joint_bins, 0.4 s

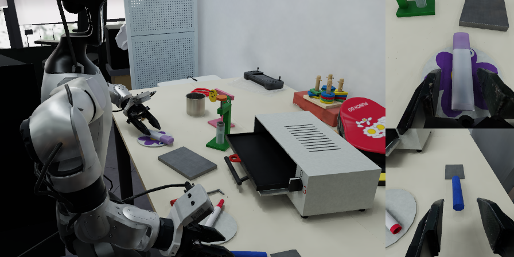R joints 60 -93 13 -15 83 -53 -5, 189 -352 69, 90 -7 -43, -7 -100 1, 39. L joints 18 75 -12 9 -49 -25 -53, 207 236 29, 47 -74 -48, -85 -53 0, 44. Camera -17 -776 510, 30 85 -42, 94 -33 0

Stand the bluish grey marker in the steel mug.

128 128 128 128 128 128 128 124 121 121 123 134 134 127 127 134
